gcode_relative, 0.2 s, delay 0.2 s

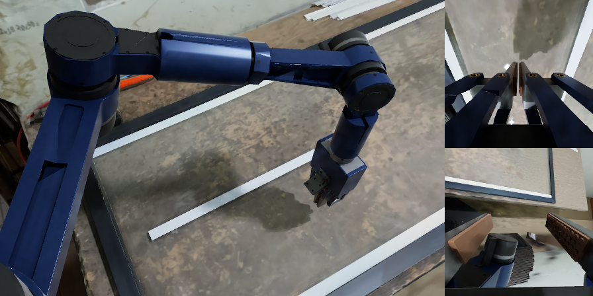R 237 -501 324, 55 7 -83, 51 -81 28, 75. L 337 82 60, 0 0 -100, 85 53 0, 2. Camera 9 241 754, 54 7 -84, 7 -100 -4

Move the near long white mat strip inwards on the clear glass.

T2 G91 G1 X-21.2 Y-43.6 Z-3.5 A0.0 B0.1 C0.3 S3.8
